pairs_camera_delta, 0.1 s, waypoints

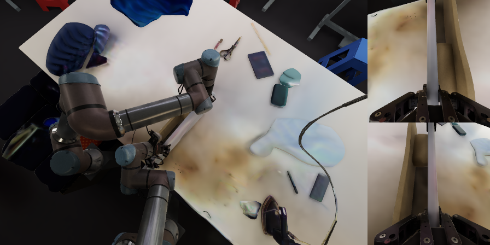R -95 127 859, 43 0 90, 72 60 -35, 24. L 113 -115 881, 2 48 88, -72 -60 34, 24. Camera 974, 0 -21 -98

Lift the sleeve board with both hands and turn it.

R: position x=+0 y=+0 z=+0 rotation rx=+0.0 ry=-0.2 rz=-0.5 grip=-24 | L: position x=+1 y=+2 z=+1 rotation rx=-0.1 ry=+0.1 rz=+0.9 grip=-24
